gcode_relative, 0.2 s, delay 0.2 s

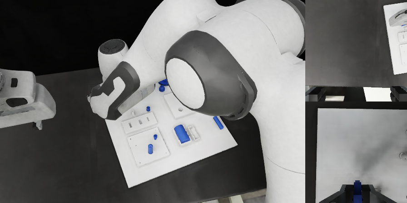R 518 11 43, 0 -1 -100, 20 -98 0, 8. L 328 249 298, -1 -2 -100, 2 -100 2, 78. Camera -8 16 796, 57 -12 -81, -21 -98 0

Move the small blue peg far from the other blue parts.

T1 G91 G1 X-11.1 Y-2.8 Z-0.9 A0.2 B-0.1 C-0.2 S0.0
